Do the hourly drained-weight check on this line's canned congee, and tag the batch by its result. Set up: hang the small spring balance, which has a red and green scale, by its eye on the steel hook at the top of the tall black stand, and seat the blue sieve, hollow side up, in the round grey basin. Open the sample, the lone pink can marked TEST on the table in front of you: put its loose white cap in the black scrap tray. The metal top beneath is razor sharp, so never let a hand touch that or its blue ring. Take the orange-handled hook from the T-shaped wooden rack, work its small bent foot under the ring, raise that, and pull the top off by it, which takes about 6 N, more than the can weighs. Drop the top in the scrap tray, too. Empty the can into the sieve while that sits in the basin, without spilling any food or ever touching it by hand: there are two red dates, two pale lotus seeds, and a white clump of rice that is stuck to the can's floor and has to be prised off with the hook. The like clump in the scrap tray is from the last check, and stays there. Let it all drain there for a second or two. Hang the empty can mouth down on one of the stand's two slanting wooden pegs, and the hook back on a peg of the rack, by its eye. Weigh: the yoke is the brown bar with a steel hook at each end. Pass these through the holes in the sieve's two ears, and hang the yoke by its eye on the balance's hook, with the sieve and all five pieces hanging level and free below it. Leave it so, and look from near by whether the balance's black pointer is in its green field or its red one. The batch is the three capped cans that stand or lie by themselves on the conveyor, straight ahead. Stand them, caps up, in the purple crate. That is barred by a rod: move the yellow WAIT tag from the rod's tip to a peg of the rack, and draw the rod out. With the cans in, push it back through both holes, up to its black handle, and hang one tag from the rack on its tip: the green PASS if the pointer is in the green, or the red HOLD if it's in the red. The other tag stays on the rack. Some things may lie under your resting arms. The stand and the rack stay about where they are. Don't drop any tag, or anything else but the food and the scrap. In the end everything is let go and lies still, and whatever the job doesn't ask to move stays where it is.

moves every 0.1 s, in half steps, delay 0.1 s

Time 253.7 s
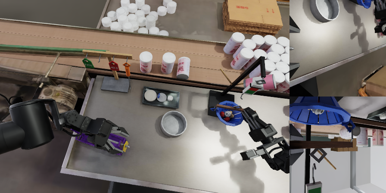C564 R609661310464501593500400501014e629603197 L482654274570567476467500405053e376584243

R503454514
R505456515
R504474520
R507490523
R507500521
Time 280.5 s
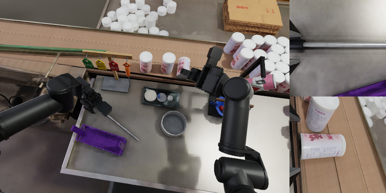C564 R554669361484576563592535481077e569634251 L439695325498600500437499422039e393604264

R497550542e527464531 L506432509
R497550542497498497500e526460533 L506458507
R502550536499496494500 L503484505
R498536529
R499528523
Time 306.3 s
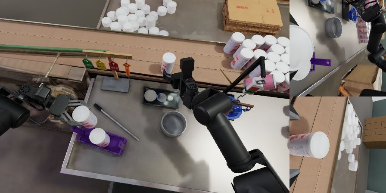C564 R535661364482542589598500520082e582638240 L442656301586542471467501405063e379599243

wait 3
L494500481
L488502464
L481506449498502502490
L482506445
L484510452
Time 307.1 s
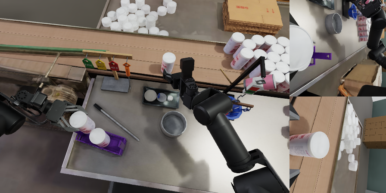C564 R535661364482542589598500520082e582638240 L439656292586542471468501405063e377595240

L487514460
L493520477
L498524490
L500526498
L500526498
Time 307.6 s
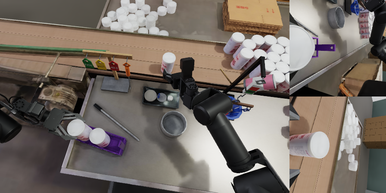C564 R535661364482542589598500520082e582638240 L438660288586542471467500405063e377594239

L500536498
L502540498
L501528496
L499522496
L500524498
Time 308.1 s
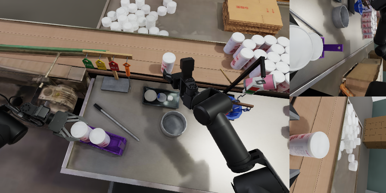C564 R535661364482542589598500520082e582638240 L438668288586542471467500405063e379601240

L502524498
L502520498
L500514498
L500512498
L500512498
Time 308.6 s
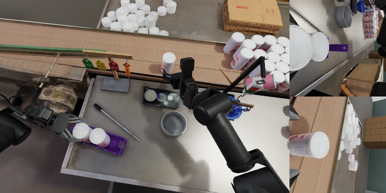C564 R535661364482542589598500520082e582638240 L438673288586542471468500405063e380605240

L502514498
L502512498
L500508498502500502515
L500502498502500502515
L499500496500502500513
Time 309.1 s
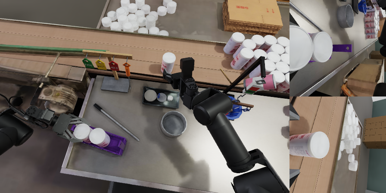C564 R535661364482542589598500520082e582638240 L438675288586543471468501405069e381606240

L497502497
hold
hold
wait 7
R496508519 L500474498
R492518539 L500446498
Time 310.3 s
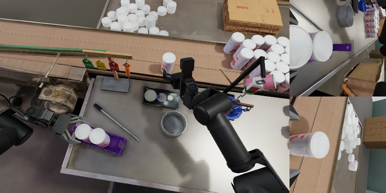C564 R535661365482542589598500519082e581638240 L438674288586542470467501406077e381605240

R486520548 L496430501
R486522550 L498428502
R489516543 L498440502
R487518546 L501454524506502509500
R487522554e468464550 L504462546509502514500
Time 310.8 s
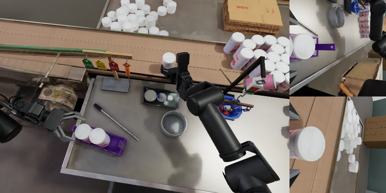C564 R533667378482542589598500519082e574633249 L437659289584545470466500406077e377594240

R486518542e477466544 L508468568512504518492
R494510528 L510482574512506520492
R492508522 L515486579514506519495
R494506511500500500460 L511496579518508525494
R495500503500500500460 L511502579520508528495
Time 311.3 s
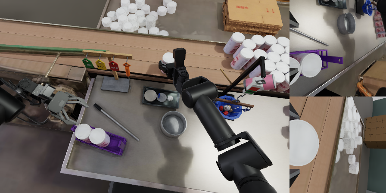C564 R532670385483542589598500519077e569628256 L439656304573562470461502408069e379596244

R496500501500500500460 L510498549514504516500
R496500501500500500460e512488508 L508504537512506516494
R496500499500500500460e514488509 L500524539516508529495
R500500498502498498460 L509528541519510531492
L507532533519510531495
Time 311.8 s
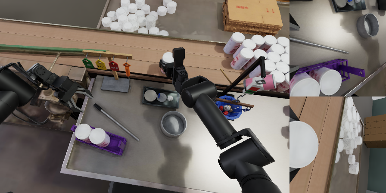C564 R531670385483542589598500519063e570626258 L439662317551583477453505412059e384602252

L507538525517510531493
L504540520517510531495
R496482493 L505542515519510531493
R495468487e532494497 L505540513516510529495
R496468493e529490502 L506524507510508518500e511518506
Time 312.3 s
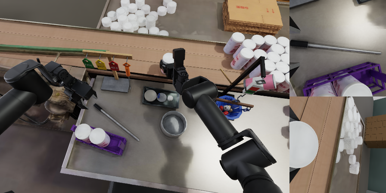C564 R531669384483543589598501519063e572627257 L439672323525596488445504417050e387604255

R495466497 L505520505507506515495
R495466495 L502524508510504516500
R495466495 L505524505507504515500
R497472497 L503520503507504513500
R498482498 L502510502504502507500
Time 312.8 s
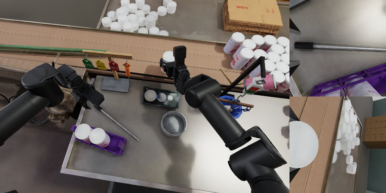C564 R531663381483542589598500519063e577626256 L439678325509599495440501420045e389608257

R498488500 L504508501503502505500
R500492502 L501508504504502507500
R501492504e508488507 L503510503504504507500
R499490504e508488509 L503510503504502507500
R501490504 L503510503504502507500
